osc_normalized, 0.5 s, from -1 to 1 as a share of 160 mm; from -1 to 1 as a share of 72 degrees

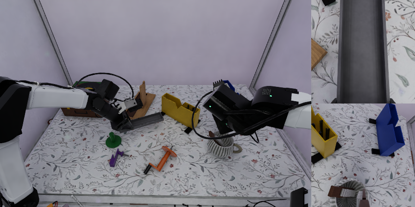R 259 -226 231, 76 -15 -63, 12 -92 36, 9. L 358 136 82, 23 -53 -82, -93 -37 -2, 47. Camera -166 -6 654, 76 3 -65, 3 -100 -2

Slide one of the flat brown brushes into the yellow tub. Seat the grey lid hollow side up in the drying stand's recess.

[0.525, 0.374, 0.305, 0.082, 0.183, 0.242, 1.00, -0.012, 0.338, 0.171, -0.008, 0.023, 0.373, 0.95]
